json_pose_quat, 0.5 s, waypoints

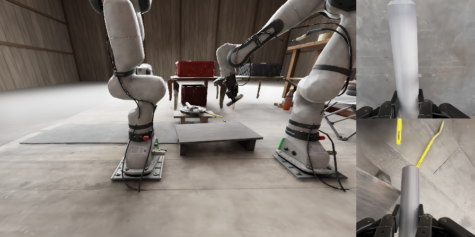R 317 -178 242, 6 -36 -93, 68 -67 30, 29. L 305 426 121, -20 -1 -98, 1 -100 1, 29. Camera -607 215 436, 94 0 -33, 0 -100 0
{"right": {"position": [0.317, -0.178, 0.242], "rotation": [0.182, 0.913, 0.363, -0.039], "gripper": 0.029}, "left": {"position": [0.305, 0.426, 0.121], "rotation": [0.005, 0.995, 0.005, -0.099], "gripper": 0.029}}

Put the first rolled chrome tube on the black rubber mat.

{"right": {"position": [0.293, -0.144, 0.244], "rotation": [0.162, 0.927, 0.338, -0.009], "gripper": 0.000}, "left": {"position": [0.318, 0.451, 0.104], "rotation": [0.003, 0.995, 0.003, -0.098], "gripper": 0.000}}
